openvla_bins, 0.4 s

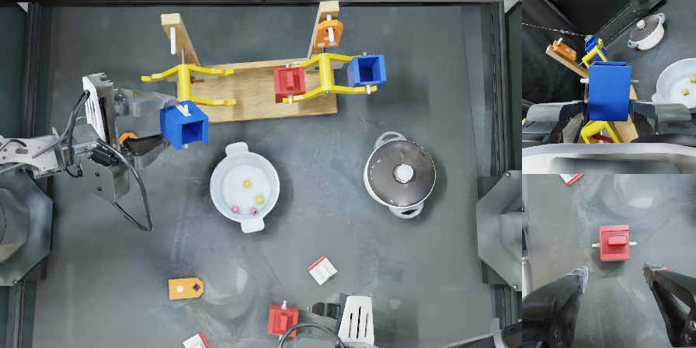R 76 247 735, -56 3 83, 12 -98 12, 58. L -123 -76 654, 85 -24 47, -7 83 55, 40. Camera 857, -1 -12 -99

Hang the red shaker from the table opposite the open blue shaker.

128 128 129 128 128 127 254 121 123 126 122 133 131 0
